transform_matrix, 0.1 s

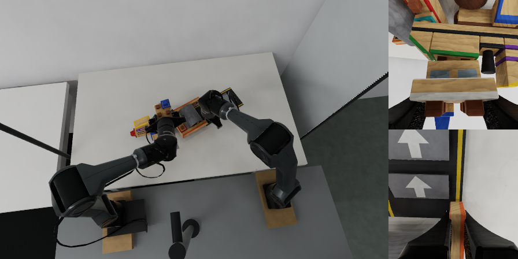R 339 -91 33, 2 2 -100, -89 -45 -3, 16. L 315 88 172, 79 10 -61, -18 98 -7, 63. Camera -46 -5 908, 37 -2 -93, -9 -100 -2
right matrix: 0.452 -0.892 0.019 0.339 -0.892 -0.452 0.023 -0.091 -0.012 -0.027 -1.000 0.033; gripper: 0.016
left matrix: -0.590 -0.177 0.788 0.315 -0.164 0.982 0.097 0.088 -0.791 -0.072 -0.608 0.172; gripper: 0.063

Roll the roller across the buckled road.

right matrix: 0.452 -0.892 0.019 0.339 -0.892 -0.451 0.023 -0.091 -0.012 -0.027 -1.000 0.033; gripper: 0.000
left matrix: -0.598 -0.175 0.782 0.318 -0.147 0.983 0.108 0.083 -0.788 -0.050 -0.614 0.171; gripper: 0.022
